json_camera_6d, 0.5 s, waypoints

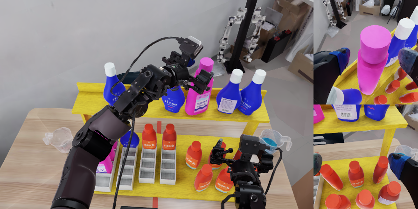R 245 117 724, 15 -51 84, 99 12 -11, 90. L 132 -106 696, 70 -25 67, 67 56 -49, 66. Camera 940, 0 -65 -76
{"right": {"position": [0.245, 0.117, 0.724], "rotation": [0.044, -0.850, -0.526, 0.987, 0.117, -0.107], "gripper": 0.090}, "left": {"position": [0.132, -0.106, 0.696], "rotation": [0.254, -0.791, -0.557, 0.667, 0.560, -0.491], "gripper": 0.066}}

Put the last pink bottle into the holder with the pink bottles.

{"right": {"position": [0.246, 0.116, 0.723], "rotation": [0.044, -0.848, -0.528, 0.987, 0.119, -0.109], "gripper": 0.090}, "left": {"position": [0.146, -0.111, 0.702], "rotation": [0.257, -0.786, -0.562, 0.662, 0.567, -0.491], "gripper": 0.067}}
